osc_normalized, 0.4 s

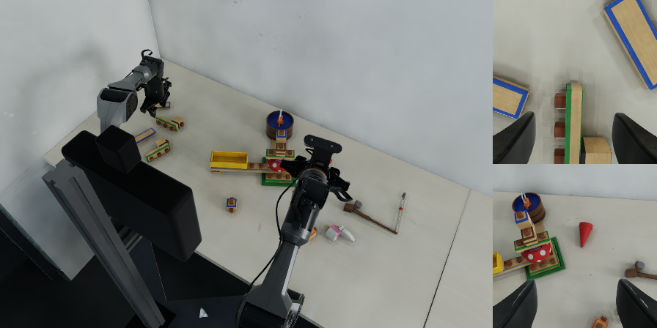R 256 -231 372, 74 22 -63, 19 -97 -12, 57. L 408 469 82, 1 13 -99, 100 4 1, 54. Camera -346 -411 1176, 51 33 -79, 53 -85 -1

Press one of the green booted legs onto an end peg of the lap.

[0.000, 0.000, 0.000, 0.000, 0.000, 0.000, -0.17, -0.031, 0.011, -0.197, -0.003, 0.002, 0.001, -0.07]
